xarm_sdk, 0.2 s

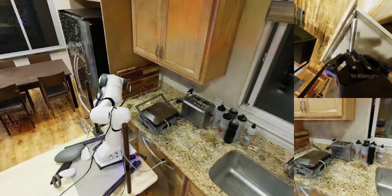R 118 539 -143, -17 -16 -97, 82 52 -23, 18. Camera -319 -803 1060, 51 67 -55, 80 -60 0
arm.set_servo_cartesian([117.8, 539.0, -143.2, -166.6, 2.5, 123.2])
arm.set_gripper_position(183)

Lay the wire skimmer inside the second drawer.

arm.set_servo_cartesian([127.7, 535.0, -190.9, -167.1, 1.6, 124.4])
arm.set_gripper_position(1)
